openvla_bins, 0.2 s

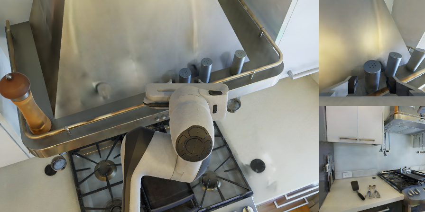R 67 -59 855, 1 -46 89, 100 0 -1, 51. Camera 1566, -1 -53 -85

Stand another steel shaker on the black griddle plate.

128 125 132 128 128 128 175
